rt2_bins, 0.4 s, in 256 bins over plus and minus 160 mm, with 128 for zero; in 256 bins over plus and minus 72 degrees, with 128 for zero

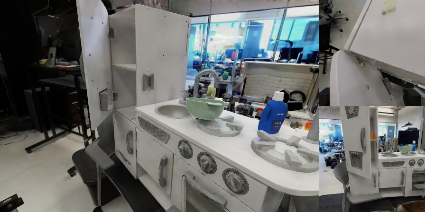R 706 346 669, 27 25 -93, 11 -97 -23, 78. Camera 245 -278 484, 77 55 -32, 59 -81 3

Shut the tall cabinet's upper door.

0 135 100 130 123 126 138 0
